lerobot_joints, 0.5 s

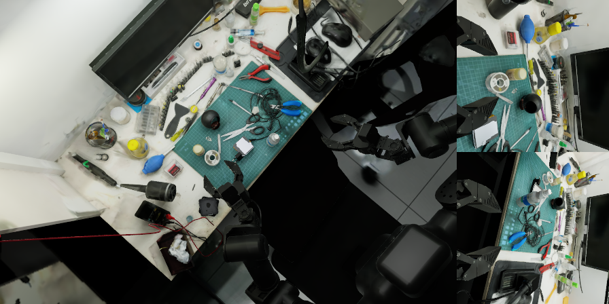R joints -25 -100 47 -153 -101 9 -45, 389 -233 129, 71 17 -68, 24 -97 1, 69. L joints -26 17 -10 -114 53 77 34, 595 129 85, 76 -16 -64, -20 -98 0, 82. Camera 513 160 1434, 7 -8 -99, -75 -66 0
{"right_j1.pos": -25.5, "right_j2.pos": -99.5, "right_j3.pos": 47.0, "right_j4.pos": -153.1, "right_j5.pos": -100.8, "right_j6.pos": 9.0, "right_j7.pos": -44.6, "right_grip.pos": 64, "left_j1.pos": -26.4, "left_j2.pos": 17.2, "left_j3.pos": -10.0, "left_j4.pos": -114.0, "left_j5.pos": 52.9, "left_j6.pos": 77.3, "left_j7.pos": 34.2, "left_grip.pos": 76}

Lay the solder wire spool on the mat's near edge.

{"right_j1.pos": -85.5, "right_j2.pos": -96.4, "right_j3.pos": 102.2, "right_j4.pos": -153.0, "right_j5.pos": -99.9, "right_j6.pos": 18.0, "right_j7.pos": -44.7, "right_grip.pos": 65, "left_j1.pos": -30.8, "left_j2.pos": 17.7, "left_j3.pos": -14.8, "left_j4.pos": -107.2, "left_j5.pos": 55.7, "left_j6.pos": 73.7, "left_j7.pos": 36.5, "left_grip.pos": 76}
